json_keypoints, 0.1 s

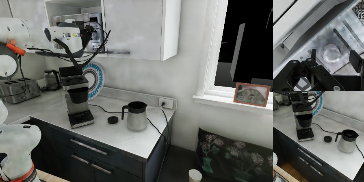R 664 -8 651, 99 -11 -1, 7 69 -72, 63. Camera -294 -694 649, 87 33 -35, 35 -94 -2
{"arm": {"points": [544.9, 5.3, 651.3, 661.3, -36.1, 680.6, 667.1, 20.7, 620.8]}}

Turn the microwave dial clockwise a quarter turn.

{"arm": {"points": [550.1, 6.8, 651.0, 667.8, -21.0, 666.0, 671.0, 8.5, 636.0]}}
